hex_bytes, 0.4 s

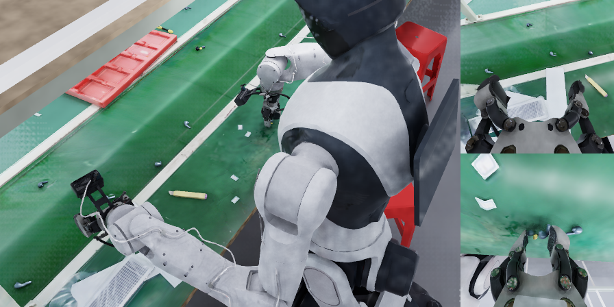R 142 1082 1128, 1 100 0, 40 0 92, 40. L -332 909 623, -56 57 60, 74 1 68, 120. Camera 1102, 0 74 67, 100 0 0

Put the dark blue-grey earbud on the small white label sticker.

8247A57097FE802802FFF800800800800800800000
